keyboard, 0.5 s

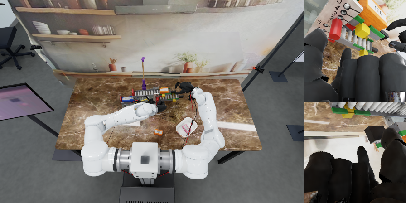R 201 1062 759, -88 46 -4, 5 0 -100, 36, tips 2 -117 210, 12 -168 195, -24 -127 100, -12 -128 91, 9 -120 81. L 53 1085 666, -18 48 86, 96 26 5, 39, tips -31 119 205, -18 164 198, -28 125 101, -16 123 93, 2 118 87. Camera 1264, 0 85 53, 100 0 0

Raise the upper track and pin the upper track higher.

R> a19 f9 s1 x1 L> a3 f10 w18 x1
